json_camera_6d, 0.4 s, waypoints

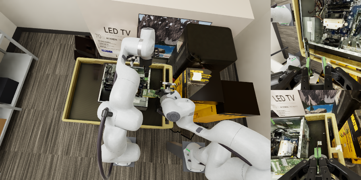R 207 -8 973, 2 -44 90, 100 9 3, 3. L 80 -99 952, 2 73 68, 2 -68 73, 34. Camera 1218, 0 -30 -95
{"right": {"position": [0.207, -0.008, 0.973], "rotation": [0.094, -0.892, -0.441, 0.995, 0.091, 0.026], "gripper": 0.003}, "left": {"position": [0.080, -0.099, 0.952], "rotation": [-1.000, 0.002, 0.025, 0.017, -0.681, 0.732], "gripper": 0.034}}

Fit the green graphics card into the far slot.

{"right": {"position": [0.201, -0.024, 0.975], "rotation": [-0.009, -0.873, -0.488, 1.000, -0.018, 0.015], "gripper": 0.000}, "left": {"position": [0.101, -0.052, 0.967], "rotation": [-1.000, 0.030, -0.002, -0.022, -0.681, 0.732], "gripper": 0.034}}
